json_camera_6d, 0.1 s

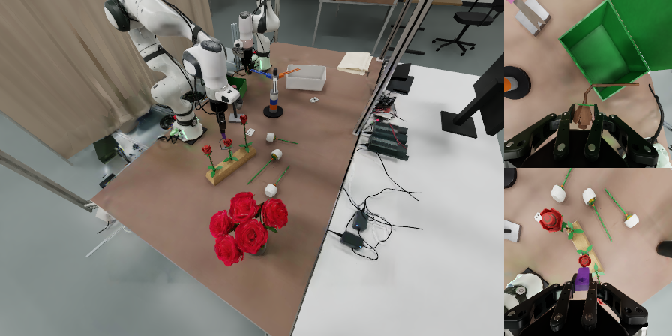R -141 -185 881, -2 62 78, 28 76 -59, 29. L -28 -747 1435, 4 59 81, -63 -62 48, 43. Camera 882, -5 -60 -80
{"right": {"position": [-0.141, -0.185, 0.881], "rotation": [0.961, -0.202, 0.189, 0.276, 0.756, -0.594], "gripper": 0.029}, "left": {"position": [-0.028, -0.747, 1.435], "rotation": [-0.777, 0.525, -0.347, -0.628, -0.615, 0.476], "gripper": 0.043}}

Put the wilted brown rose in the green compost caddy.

{"right": {"position": [-0.135, -0.187, 0.882], "rotation": [0.961, -0.200, 0.192, 0.276, 0.756, -0.594], "gripper": 0.000}, "left": {"position": [-0.065, -0.750, 1.427], "rotation": [-0.471, 0.723, -0.505, -0.881, -0.359, 0.307], "gripper": 0.004}}
